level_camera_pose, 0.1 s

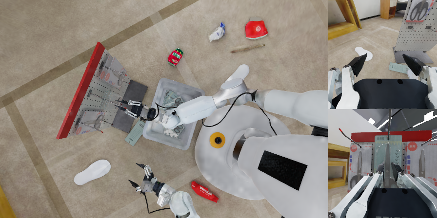R -214 731 56, -85 -45 28, 32 -3 95, 19. L -164 875 -302, -84 43 34, 37 0 93, 95. Camera 1184, 0 100 4, 100 0 0
R447683264415455528532497595019 L459719174416543534537500593095

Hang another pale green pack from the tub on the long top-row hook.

R446683265415455528532497595032 L459719175416543534537500593095
